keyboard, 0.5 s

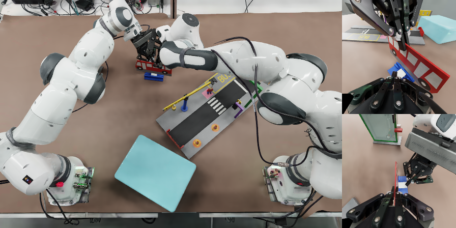R -84 896 597, -43 90 5, 16 3 99, 4. L -108 972 652, 49 69 -53, -73 -1 -68, 0. Camera 1045, -1 94 34, 100 1 0

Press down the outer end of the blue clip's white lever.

R> x4
